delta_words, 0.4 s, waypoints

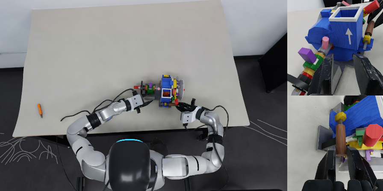R 159 964 295, -74 46 49, 3 -71 71, 14. L 23 936 322, 86 31 40, 34 21 -91, 25. Camera 1051, -1 94 34, 100 1 0

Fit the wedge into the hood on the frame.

R left 1 down 1 tipaway 0 close 14 L right 0 tipaway 0 open 1
